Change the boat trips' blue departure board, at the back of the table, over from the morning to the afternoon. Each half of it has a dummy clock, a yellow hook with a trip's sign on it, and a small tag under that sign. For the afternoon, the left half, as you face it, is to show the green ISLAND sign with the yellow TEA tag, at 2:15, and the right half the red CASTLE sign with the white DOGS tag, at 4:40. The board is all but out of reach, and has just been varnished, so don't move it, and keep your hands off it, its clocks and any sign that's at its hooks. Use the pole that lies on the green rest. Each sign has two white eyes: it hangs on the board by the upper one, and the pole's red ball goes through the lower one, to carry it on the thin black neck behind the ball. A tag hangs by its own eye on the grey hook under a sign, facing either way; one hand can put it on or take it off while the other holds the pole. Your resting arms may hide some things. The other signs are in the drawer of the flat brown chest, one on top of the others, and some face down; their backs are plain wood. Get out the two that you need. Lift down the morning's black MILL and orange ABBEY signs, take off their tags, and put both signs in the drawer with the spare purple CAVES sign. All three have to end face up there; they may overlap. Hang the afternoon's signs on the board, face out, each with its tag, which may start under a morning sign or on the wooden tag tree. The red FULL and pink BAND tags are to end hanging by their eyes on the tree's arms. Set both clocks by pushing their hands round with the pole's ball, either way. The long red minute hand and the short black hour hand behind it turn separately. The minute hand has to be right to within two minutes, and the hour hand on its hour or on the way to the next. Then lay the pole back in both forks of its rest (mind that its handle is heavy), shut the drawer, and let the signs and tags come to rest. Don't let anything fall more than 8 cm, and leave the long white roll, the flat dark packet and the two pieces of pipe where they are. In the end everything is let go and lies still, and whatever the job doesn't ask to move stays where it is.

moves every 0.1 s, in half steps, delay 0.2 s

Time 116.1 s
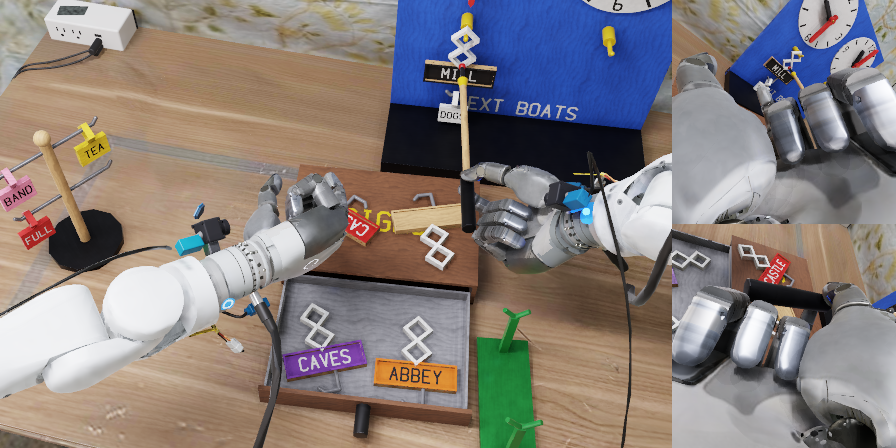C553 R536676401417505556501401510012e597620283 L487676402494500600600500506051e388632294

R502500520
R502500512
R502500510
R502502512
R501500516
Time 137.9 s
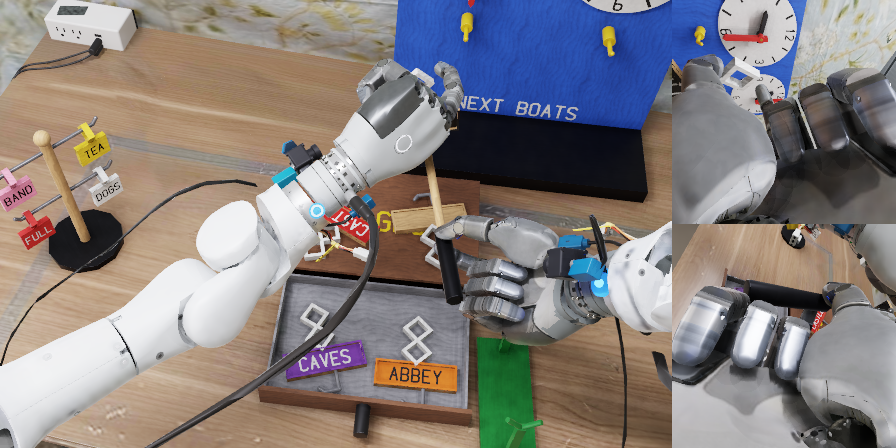C553 R524655364411508544495400507012e616606261 L520649415509516598569428505041e418647302

hold
L500500500500498500478
L498500500500498500478
L500500500500500500493
hold
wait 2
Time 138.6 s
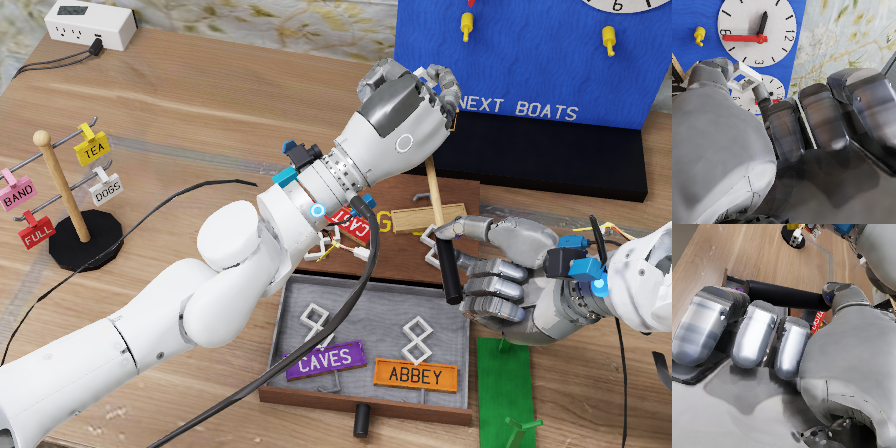C553 R524655364411508544495400507012e616606261 L520649415509516598569428505024e418646302

L500502500500500500506
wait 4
L500494500500500500490
L498486500
L497488515
L494494530
L495496536
L497496535
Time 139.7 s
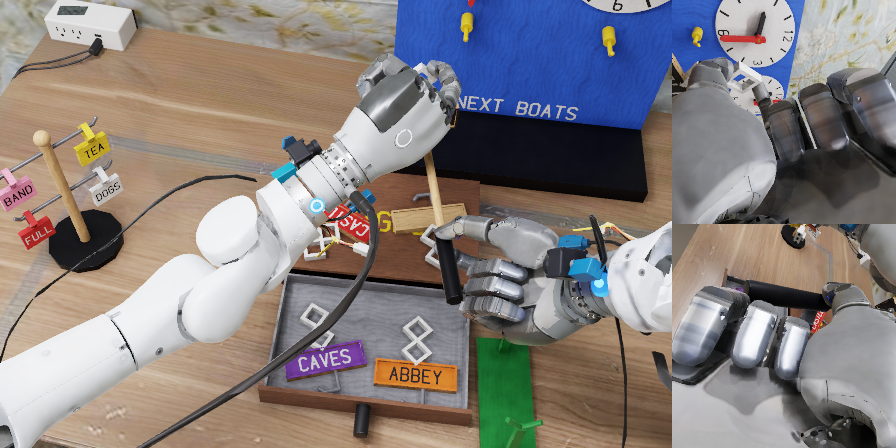C553 R524655364411508544495400507012e616606261 L520648417509516598569428506024e419646303

L498496539
L497496544
L470504523492500500490
L443514502483498497490
L425522493481498498490
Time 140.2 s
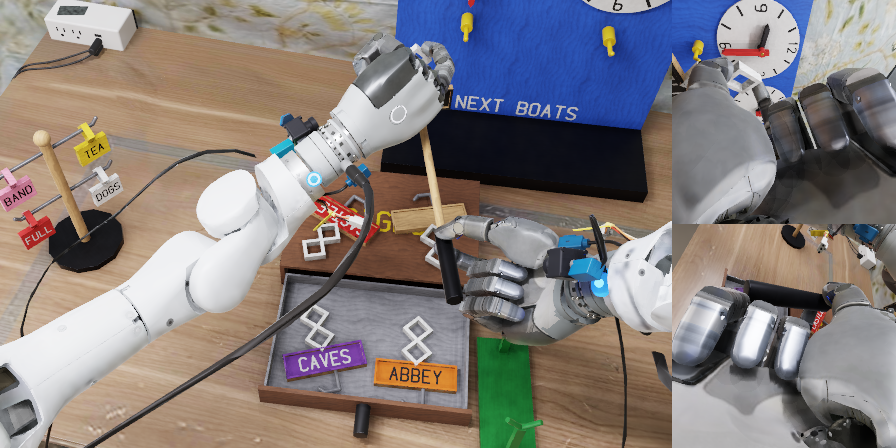C553 R524655364411508544495400507012e616606261 L516649425509520598568427509024e420644306

L456520493488500500490
L458524486484500501490
L454532475473500497490
L457526482480498500490
L478528474478498501490
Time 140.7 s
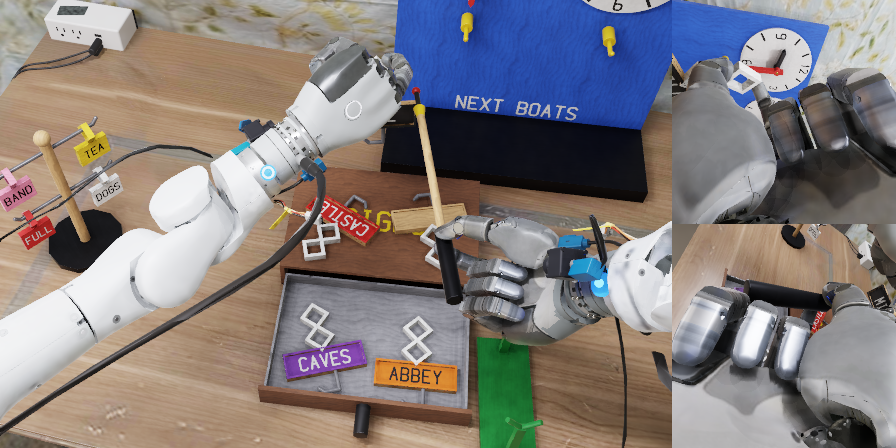C553 R524655364411508544495400507012e616606261 L505655422509536593567428521024e410642302

L492540461469500496490
L494546452464500495490
L494548452463500498490
L498544451463500498490
L496542454465498497490
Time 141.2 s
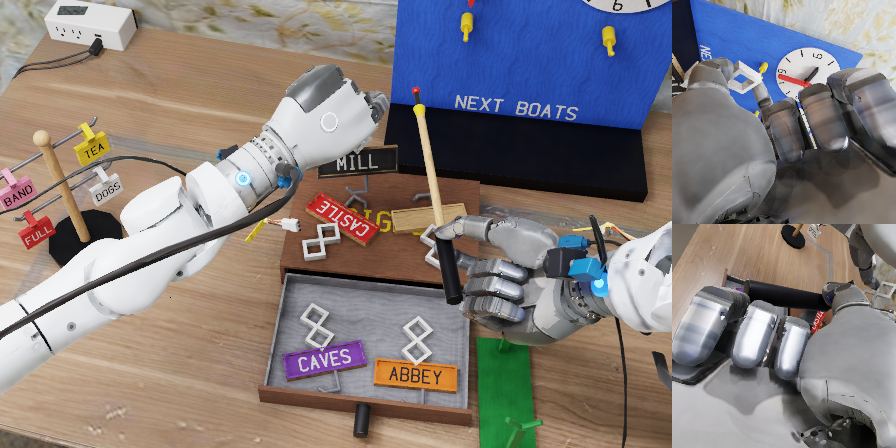C553 R524655364411508544495400507012e616606261 L502665413509560580564435541024e402641298

L498544453465500497490
L498546453463500498490
L497544456463500498490
L497542456465500497490
L495544456465498497490
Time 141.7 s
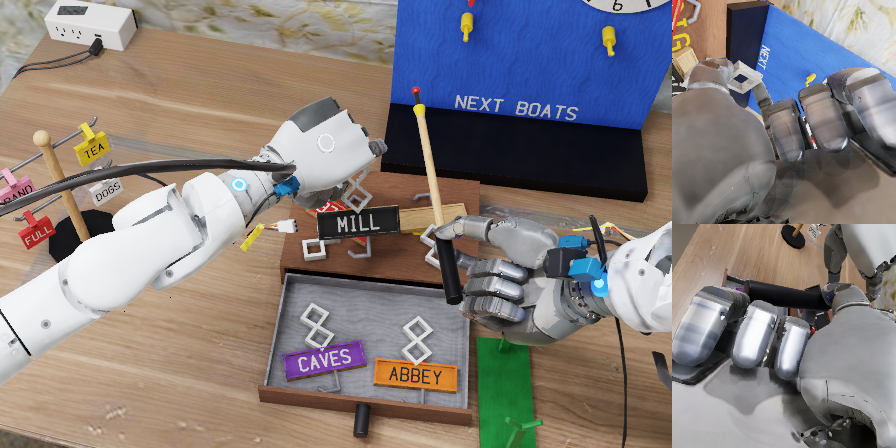C553 R524655364411508544495400507012e616606261 L502678400512585552562453563024e399640296

L496546454463498498490
L496546454462500496490
L497544458464500495490
L502544459465498497490
L509544455465498497490
